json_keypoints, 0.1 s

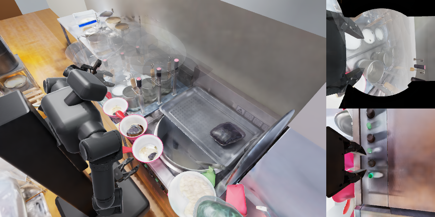R 156 -123 -68, 100 1 2, -1 100 1, 59. L 373 429 144, 75 -32 -57, -40 -92 -1, 108. Camera -37 -647 1078, 42 51 -76, 77 -64 0
{"right": {"points": [35.7, -124.8, -70.4, 156.1, -162.8, -68.6, 155.3, -84.1, -67.5]}, "left": {"points": [283.0, 467.9, 212.7, 347.4, 370.6, 142.9, 399.0, 487.7, 144.6]}}

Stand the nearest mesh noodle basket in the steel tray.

{"right": {"points": [33.3, -127.3, -71.1, 153.8, -165.3, -69.3, 152.7, -85.7, -68.6]}}
